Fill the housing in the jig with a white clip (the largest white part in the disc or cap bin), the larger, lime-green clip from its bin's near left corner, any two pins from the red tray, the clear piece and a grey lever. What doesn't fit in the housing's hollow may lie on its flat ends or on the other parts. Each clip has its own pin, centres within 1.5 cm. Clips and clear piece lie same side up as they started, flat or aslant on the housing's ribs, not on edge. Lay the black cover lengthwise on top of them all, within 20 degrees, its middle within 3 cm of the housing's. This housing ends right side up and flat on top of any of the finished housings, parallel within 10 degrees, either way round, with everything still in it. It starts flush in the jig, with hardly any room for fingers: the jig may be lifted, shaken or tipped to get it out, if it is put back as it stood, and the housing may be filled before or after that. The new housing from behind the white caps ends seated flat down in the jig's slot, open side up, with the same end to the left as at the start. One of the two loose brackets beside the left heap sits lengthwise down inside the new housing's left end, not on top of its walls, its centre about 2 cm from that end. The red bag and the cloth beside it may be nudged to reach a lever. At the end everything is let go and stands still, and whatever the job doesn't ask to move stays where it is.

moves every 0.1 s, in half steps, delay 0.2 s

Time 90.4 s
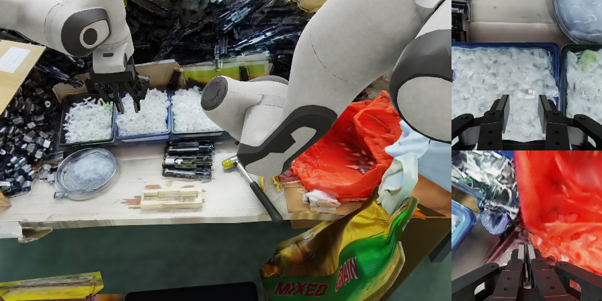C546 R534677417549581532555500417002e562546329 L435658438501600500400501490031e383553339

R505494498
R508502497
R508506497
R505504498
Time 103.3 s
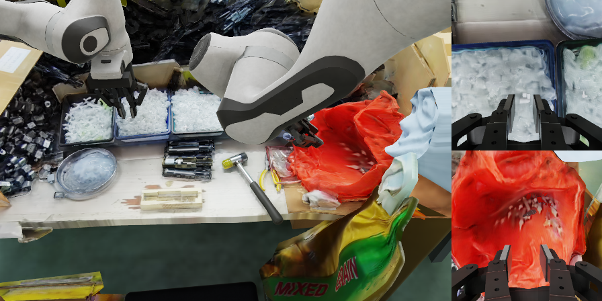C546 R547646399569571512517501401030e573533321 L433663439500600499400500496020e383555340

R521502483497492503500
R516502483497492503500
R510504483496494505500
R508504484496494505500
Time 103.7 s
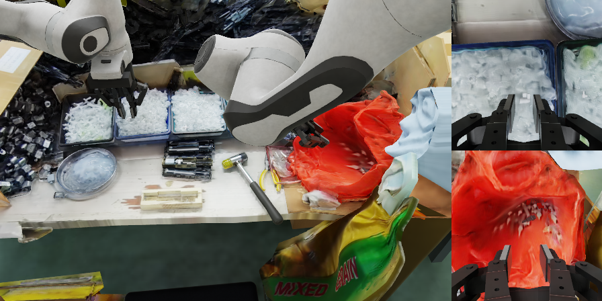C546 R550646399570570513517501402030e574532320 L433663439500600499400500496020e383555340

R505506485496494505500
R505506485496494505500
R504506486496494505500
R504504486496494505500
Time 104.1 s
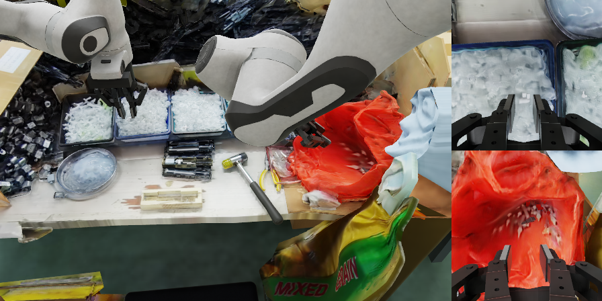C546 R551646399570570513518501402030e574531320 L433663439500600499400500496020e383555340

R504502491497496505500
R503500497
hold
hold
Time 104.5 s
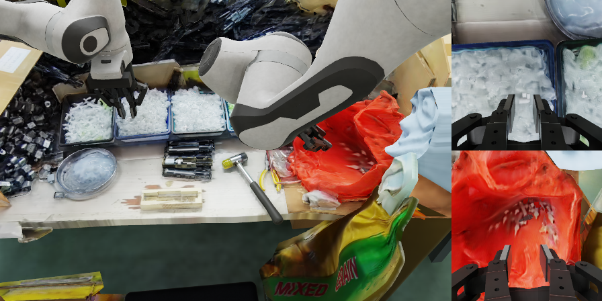C546 R551647397569572514520500402030e576530319 L433663439500600499400500496020e383555340

hold
hold
hold
hold
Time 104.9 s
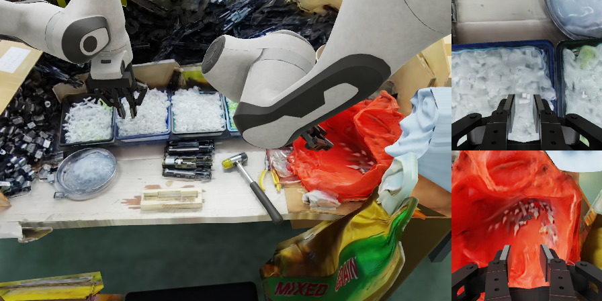C546 R551646397568572514520500402030e577529318 L433663439500600499400500496020e383555340

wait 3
L499502502
L501506503
L501510503
L503512503
L501514503
L502516501
L502516501
L502514501
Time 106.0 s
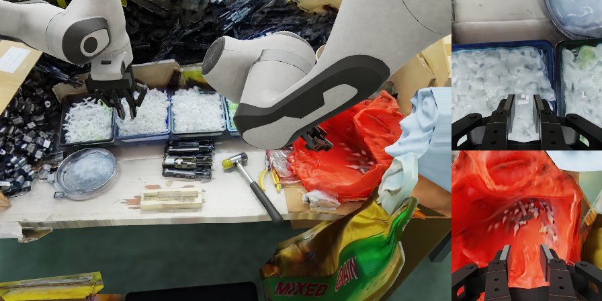C546 R551647397568572514520500402030e577529319 L433663439500600499400500496020e383555340

L502510501
L502510501
L502510501
L502510501
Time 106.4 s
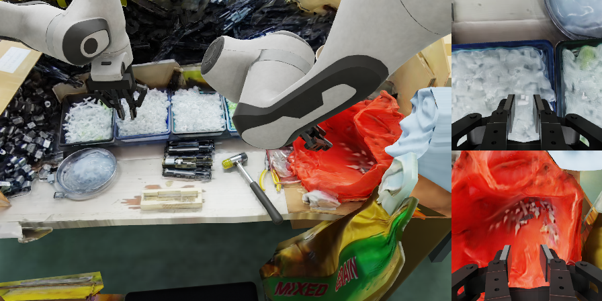C546 R551647397568572514520500402030e576530319 L433664439500600499400500496020e383556340

L502510501
L502510501
L502510501
L502510501
L503510499
L503510499
L503510499
L501504498
L502498496
L503498495
L503498493
L504498491
L505498489
L505502489
L505504489
L505506489
L504508486
L504508486
L504508486
L504508486
L504508486
L504508486
L504508486
L504508486
L504508486
L504508486
L504508486
L504508486
L504508486
L504508486
L502500490
L500494491
L502492490
L504492486
L504492486
L504492486
L504492486
L504492486
L504492486
L504492486
L504492486
L504492486
L504492486
L504492486
L504492486
L504492486
L504492486
L504494486
L505496489
L505498489
L505500489
L505502489
L505504489
L505506489
L505508489
L505508489
L505508489
L505508489
L505508489
L505508489
L505508489
L505508489
L505508489
L505508489
L505508489
L505508489
L505508489
L505508489
L503506493
L501502498
L500502500
L500502500501500498480
L500502500501500498480
L503502499501500498484
L504502495498500499494
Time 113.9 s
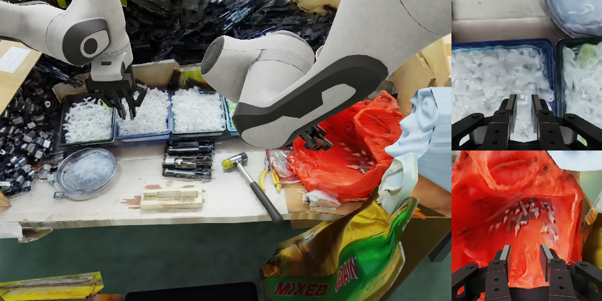C546 R551646397568572514520500402030e576530319 L433664439500600500400500496017e383556340

L505502494
L505502494
L505502494
L505502494
L504502495
L504502495
L504502495
L504502495
L504502495
L504502495
L504502495
L504502495
L504502495
L504502495
L504502495
L504502495
L504502495
L504502495
L504502495
L504502495
L502498496
L500494500
L500492500
L500488500
L500486500
L500482500
L500480500
L500478500
L500478500498500499518
L500478500498500499518
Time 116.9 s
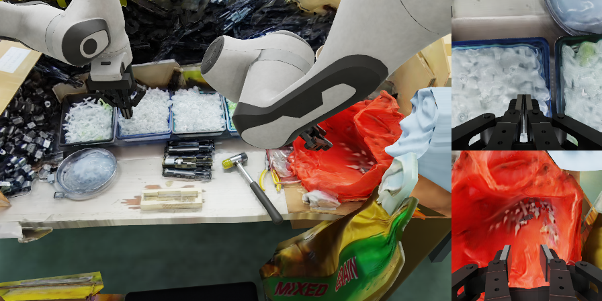C546 R551646397568572514520500402030e576530319 L433664440500600501400500496002e383556340

L500478500498500499516
L496480500498500499506
L493478501
L493478501
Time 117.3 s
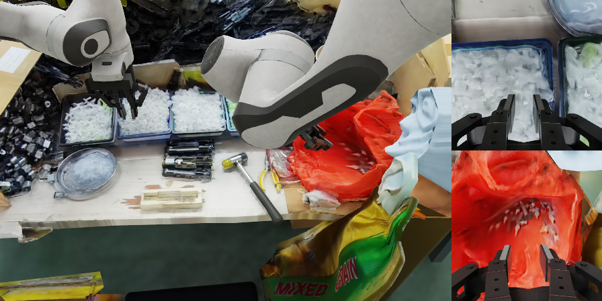C546 R551646397568572514520500402030e576530319 L434664439500600500400500496020e383556340

L493480501
L494482499
L495486497
L495492496
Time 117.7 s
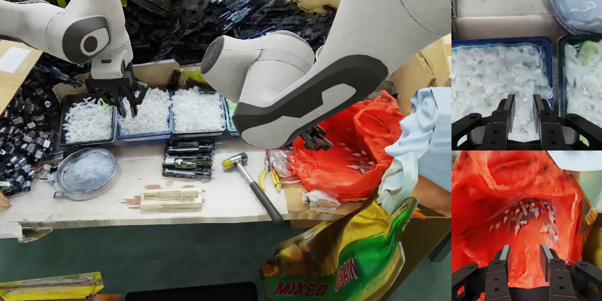C546 R551646397568572514520500402030e576530319 L433663440501600500400501496020e383556340

L498496495
L498500495
L500502496
L500504496
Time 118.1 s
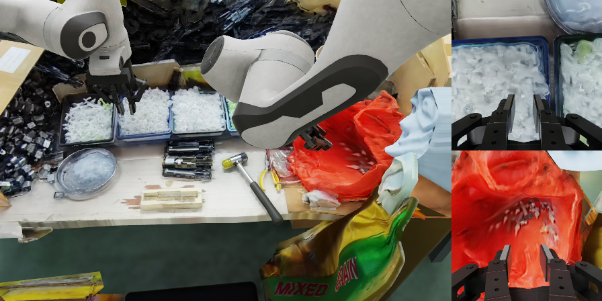C546 R551646397568572514520500402030e576530319 L433661440500600500400500496020e383555340

L499504497
L499504497
hold
hold
hold
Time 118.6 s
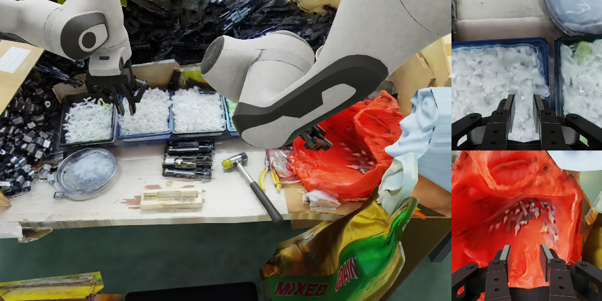C546 R551646397568572514520500402030e576530319 L433661440500600499400500496020e383555340

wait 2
L505478494
L512458484
L541458479502498501508
L566464476500496500508
L573478476499494502507
L585492478498492504500
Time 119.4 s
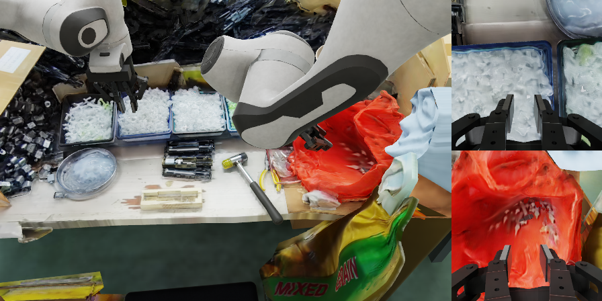C546 R551646397568572514520500402030e576530319 L436657438501600500400501497025e383553339

L592502483498490504500
L592504492498490504500
L591506498499490502505
L583510506499488502505
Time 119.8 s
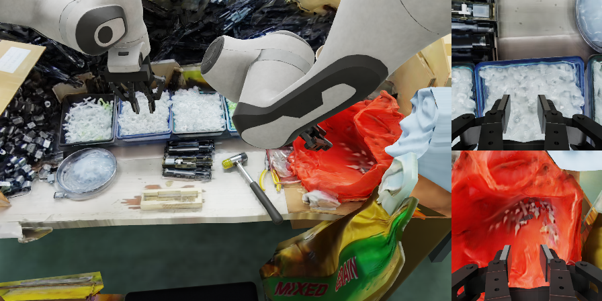C546 R551646397568572514520500402030e576530319 L448655434501600500400501497029e388552337

L573514509499488502500
L562518513499488502500
L550518516501490503500
L541522517501490503500
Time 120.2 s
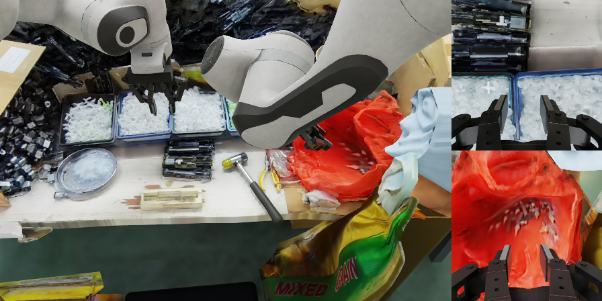C546 R551646397568572514520500402030e576530319 L460654431501600500400501495034e393553337

L532524517500492504500
L526526516500492504500
L523526517500492504500
L523524517501492503500
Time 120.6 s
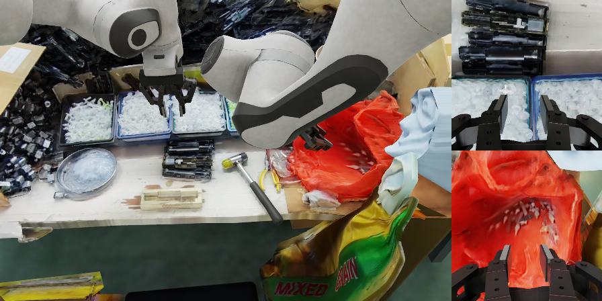C546 R551646397568572514520500402030e576530319 L465655430502600500400502494034e396556338

L524524515501492503500
L521522516500492504500
L518520517500492504500
L514518517500494504500
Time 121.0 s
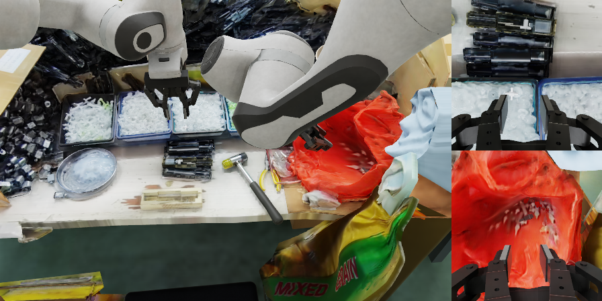C546 R551646397568572514520500402030e576530319 L467657430502600499400502493034e398557339

L511516518503494503500
L508514517503494503500
L508512517503494503500
L508512517503494503500
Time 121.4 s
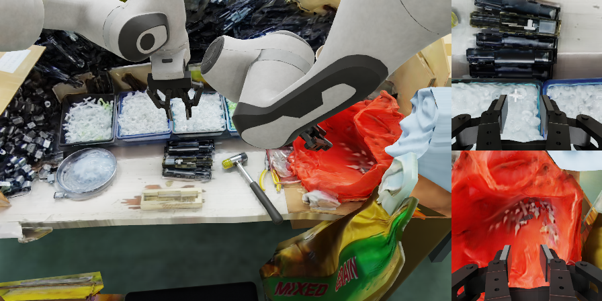C546 R551646397568572514520500402030e576530319 L468657430502600499400502493034e399559339

L508512517503494503500
L505508513
L501502512
L498496508
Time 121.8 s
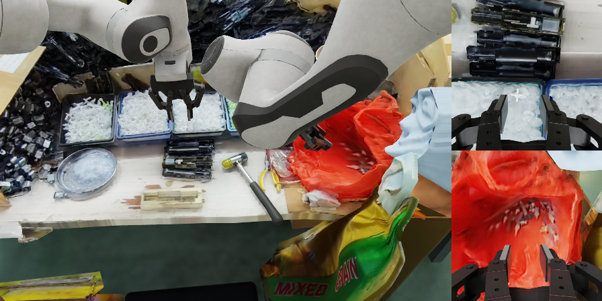C546 R551646397568572514520500402030e576530319 L469659431501600499400501491034e400560340

L497494505
L497494501
hold
L498500495
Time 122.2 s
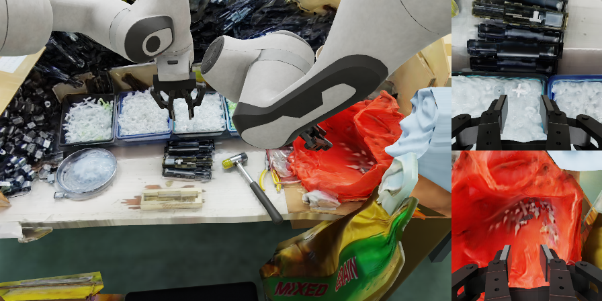C546 R551646397568572514520500402030e576530319 L470659433500600500400500490034e401562340

L498500495
L498500495
L498500495
L498500495
L498500495
L500500496
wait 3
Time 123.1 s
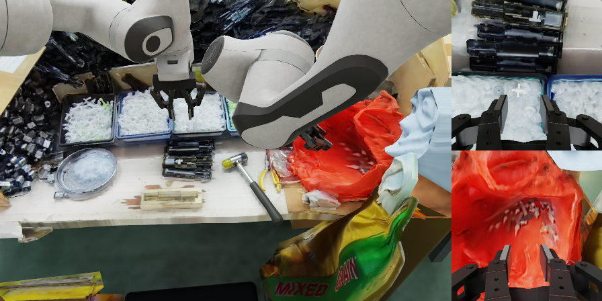C546 R551646397568572514520500402030e576530319 L469659433500600500400500490034e401562340

hold
L504506500500504500492
L507512499500508500492
L511518501500510500495
L513522501500512500500
L514524504499514497500
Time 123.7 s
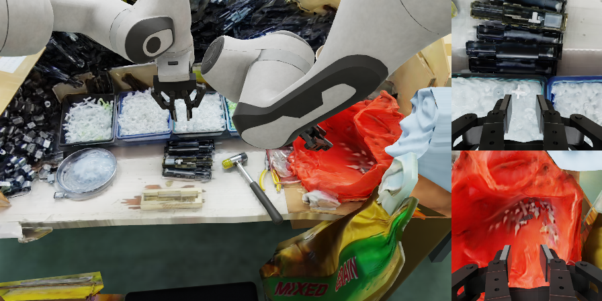C546 R551646397568572514520500402030e576530319 L470660432499600500400499491026e401562340

L511528505499512497500
L507530508499510497500
L507526510500508496500
L508520510502508496500
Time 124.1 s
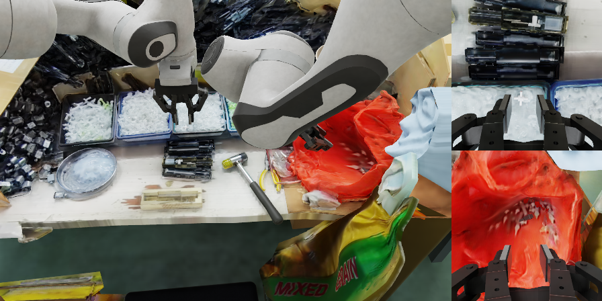C546 R551646397568572514520500402030e576530319 L470662431499600499400499494027e402562340

L508514512502506496500
L508510512502506496500
L508510512502506496500
L508510512502506496500
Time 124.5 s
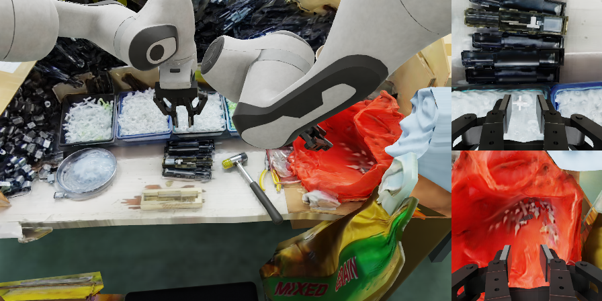C546 R551646397568572514520500402030e576530319 L470663430498600499400498495027e402563341

L508510512502504496500
L506508511
L504504511
L503500508
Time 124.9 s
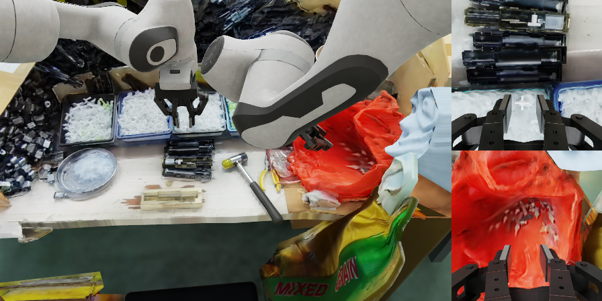C546 R551646397568572514520500402030e576530319 L471664431499600500400499498027e402564341

L502498505
hold
hold
hold
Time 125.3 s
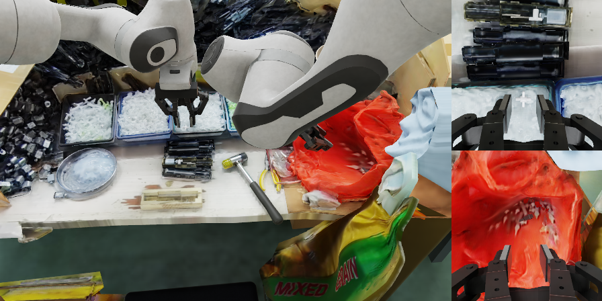C546 R551646397568572514520500402030e576530319 L471665432500600500400500498027e402565341

hold
hold
hold
hold
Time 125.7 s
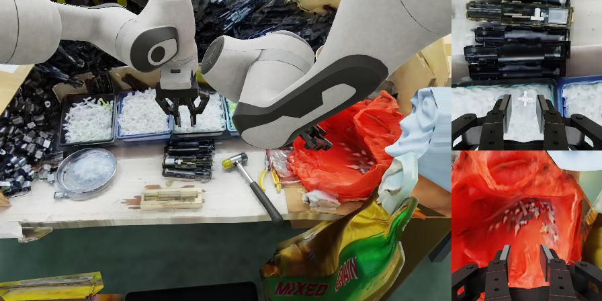C546 R551646397568572514520500402030e576530319 L472665432500600500400500498027e402565341

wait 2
L496502498
L499506497
L499508497
L499510497
L500510496
L500510496
L500514496
L500516496
L500516496
L500516496
L500516496
L500516496
L500514496
L500514496
L500514496
L500514496
L497514497
L497512497
L497512497
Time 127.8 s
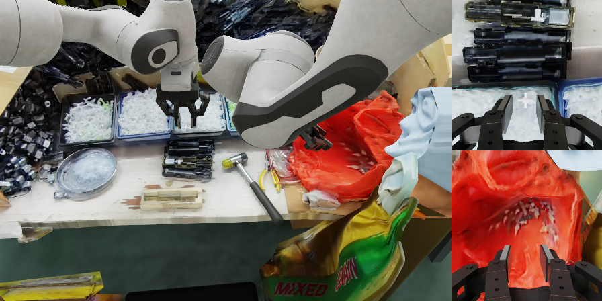C546 R551646397568572514520500402030e576530319 L472666432500600500400500498027e402565341

L497512497
L497512497
L497512497
L497512497
L497512497
L497512497
L497510497
L497510497
L497510497
L497512497
L497510497
L497510497
L497510497
L497510497
L497502497
L498492495
L498484495
L498478495
L497476488487500499484
L496476480476500500484
L497476474468500498487
L506484483471500496500
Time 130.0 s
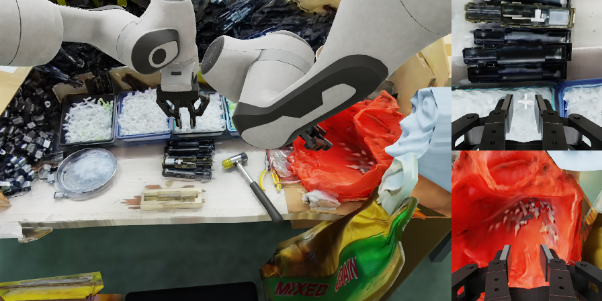C546 R551646397568572514520500402030e576530319 L471666431499600498400499498018e403566342

L512488492477500494500
L516488499484502492500
L516486499488502492500
L516486499491502491500
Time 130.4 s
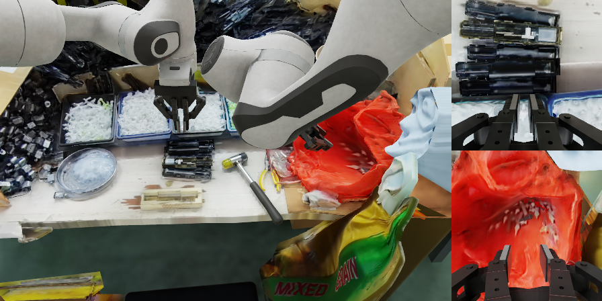C546 R551646397568572514520500402030e576530319 L469666428497599487400497497011e404570343

L516486499493502492500
L516486499493502492500
L514486498494502493500
L512486499496500494500
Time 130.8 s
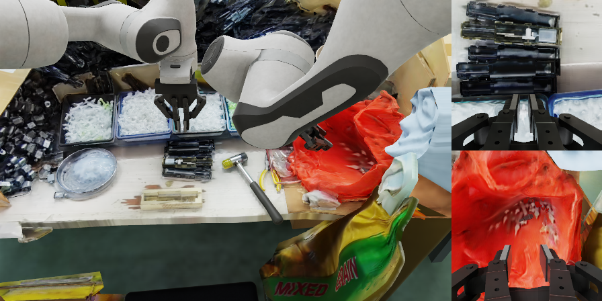C546 R551646397568572514520500402030e576530319 L470666429497599485400497497011e405572343

L507488499
L503488499
L498490499
L497490501
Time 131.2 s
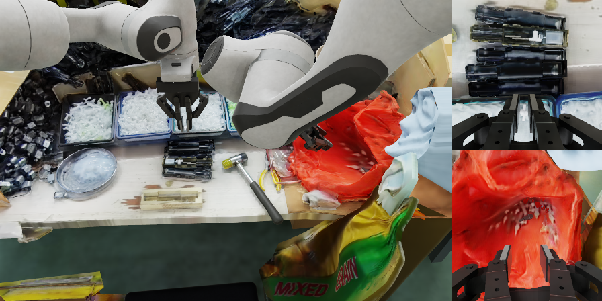C546 R551646397568572514520500402030e576530319 L472665428500598483400500498011e405573343

L496494500
L496496498
L496498498
L496498498
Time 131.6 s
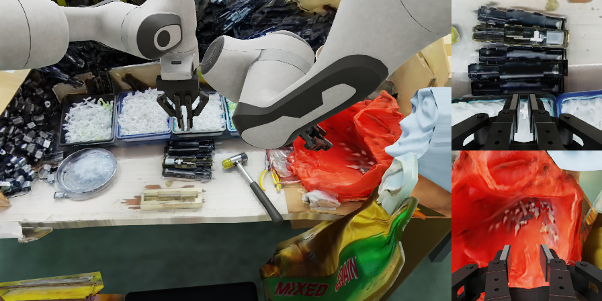C546 R551646397568572514520500402030e576530319 L472664429501598483400500498011e405573343

L496498498
L496498498
L497498497
L497498497
L497498497
L497498497
L497498497
L497500497500510500500
L499502497500518500500
L499504497500516500500
L498506499500510500500
L498508499
L498510499
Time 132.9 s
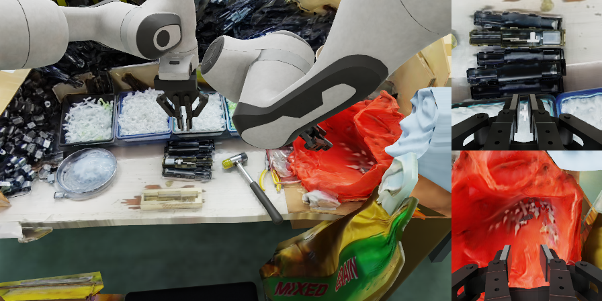C546 R551646397568572514520500402030e576530319 L472664428500598482400501504011e405573343

L498510499
L497510501
L497510501
L498510504
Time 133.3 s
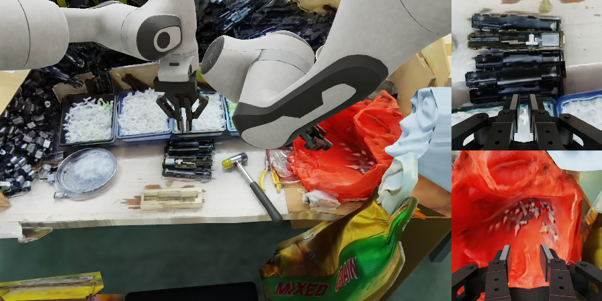C546 R551646397568572514520500402030e576530319 L472665427500598481400501505011e405573344

L500508504
L501506507
L501506507
L501506507
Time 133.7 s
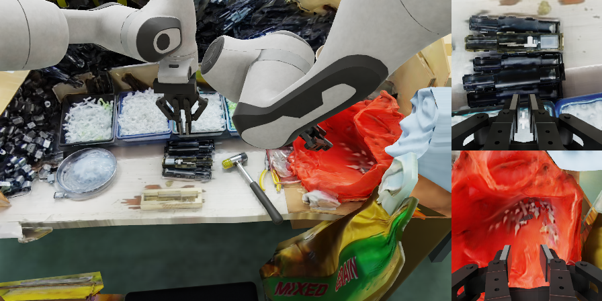C546 R551646397568572514520500402030e576530319 L471666426500598481400501505011e405573344

L501506507
L501506507
L500504504
L498504504
L498504504
L499504502
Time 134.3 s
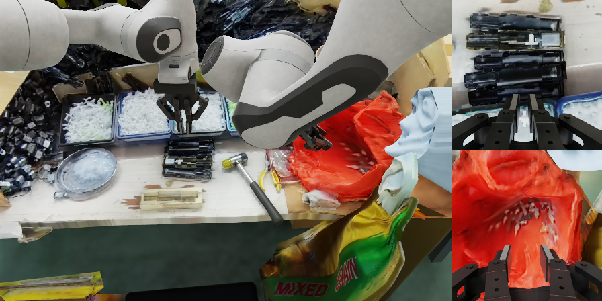C546 R551646397568572514520500402030e576530319 L472666427500598482400501505011e404573344

L499504502
L499504502
L499504502
L499504502
L499504502
L499504502
L499504502
L498502504
L497500503
L497500505
L497502505
L497502505
L497504505
L497504505
L498504504
L500504504
L500504504
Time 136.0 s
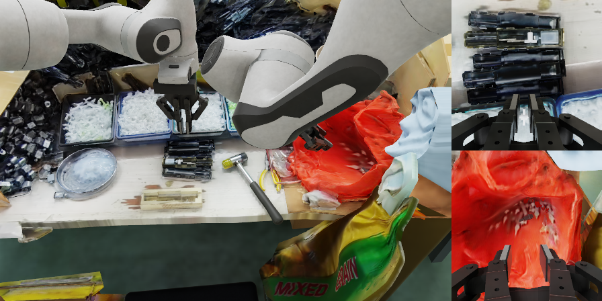C546 R551646397568572514520500402030e576530319 L471666428500598483400501506011e404573344

L500504504
L500504504
L500502504
L500502504
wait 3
L503502497
L503502497
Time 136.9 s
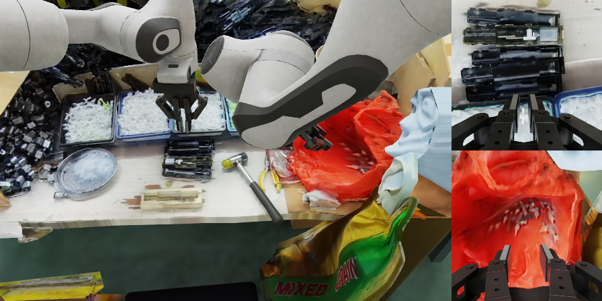C546 R551646397568572514520500402030e576530319 L471666428500599483400501505011e404574344

L503502497499500502491
L503502497499500502491
L502502496499500502494
L500502496
L500502496
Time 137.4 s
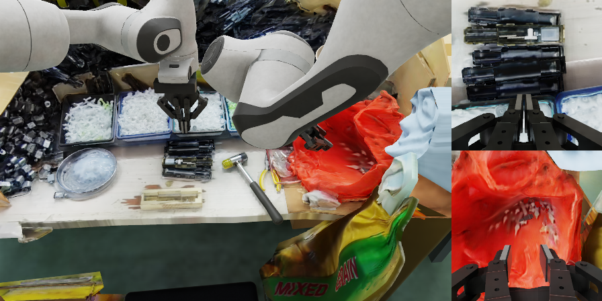C546 R551646397568572514520500402030e576530319 L471666429500599483400501505002e405574344

L500502496
L500502496
L500502496
L500502496
L500502496
L500500496
L500500496
L500500496
L500500496
L500500496
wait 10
L499494497
L498490495
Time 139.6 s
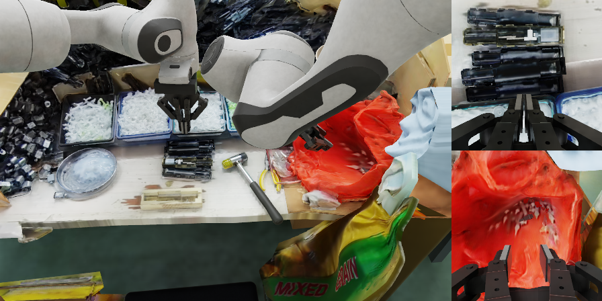C546 R551646397568572514520500402030e576530319 L471667428499598483400500505002e405574344

L498482495
L501476494
L501476494
L501476494
L501476494
L499478493
L500478491
L500478491
